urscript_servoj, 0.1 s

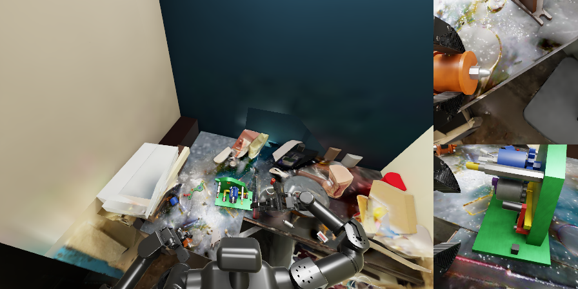R joints -81 -74 86 -101 -146 53 -18, 417 -177 96, 17 68 -71, 6 -72 -69, 69. L joints 46 58 34 -145 -31 -21 -75, 251 264 34, 22 -22 -95, -57 77 -30, 52. Camera -75 76 1192, 70 -1 -71, -2 -100 0
servoj([-1.4157, -1.2887, 1.5081, -1.7684, -2.5490, 0.9234, -0.3063]) # right
rq_move(88) # right
servoj([0.8110, 1.0152, 0.5855, -2.5308, -0.5346, -0.3685, -1.3147]) # left
rq_move(129) # left

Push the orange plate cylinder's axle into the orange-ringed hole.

rq_move(86) # right
servoj([0.8081, 1.0139, 0.6059, -2.5404, -0.5089, -0.3665, -1.3349]) # left
rq_move(229) # left
